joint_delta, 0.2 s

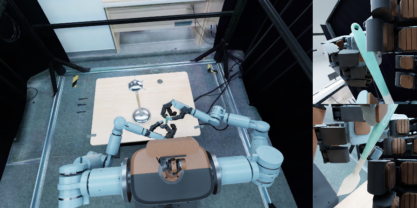R joints 152 -62 -1 85 -117 -28 55, 329 -27 306, -67 57 -47, -69 -72 11, 12, tips -69 -80 101, -72 -107 109, -45 -106 100, -14 -82 62, 5 -92 53. L joints -108 -95 -70 98 -72 -96 -6, 319 -33 260, 88 -45 19, -45 -89 -3, 44, tips -74 77 106, -78 130 113, -55 142 112, -12 83 62, 8 92 53. Camera -108 49 1238, 50 -3 -87, -8 -100 -2

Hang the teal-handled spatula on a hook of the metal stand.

R500500500500500500500498t499501501i500500500r500500500l500500500 L493494500494501502500490t501502498i504492498m503491498r500500499l500500500
